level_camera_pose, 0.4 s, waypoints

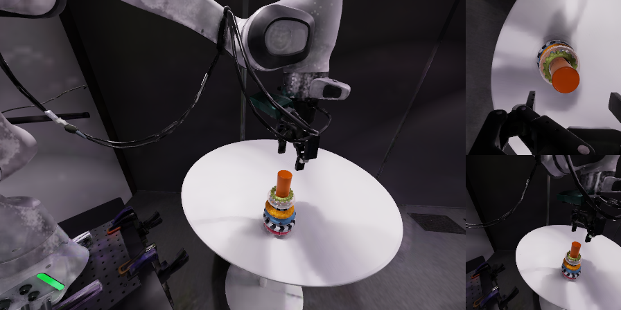R 148 235 385, -1 100 0, -24 0 97, 88. Camera 490, -1 48 88, 100 2 0
R537559346499600500476500597088

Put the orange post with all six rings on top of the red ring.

done
